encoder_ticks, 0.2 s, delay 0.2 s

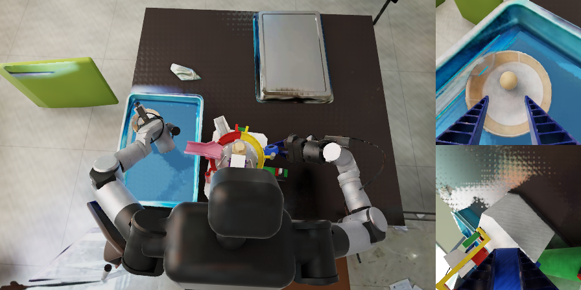R joints -21 -52 17 -85 -101 56 -39, 418 -195 110, 37 66 -65, -70 -26 -66, 28. L joints -53 54 -65 -79 23 66 -8, 530 384 73, 55 44 -71, 62 -78 -1, 49. Camera -47 22 1341, 35 2 -94, 4 -100 -1
1813,1456,2240,1080,904,2689,1609,28,1441,2661,1306,1150,2310,2795,1961,49

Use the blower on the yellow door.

1650,1440,2338,1170,939,2830,1789,0,1441,2661,1306,1150,2310,2795,1961,48
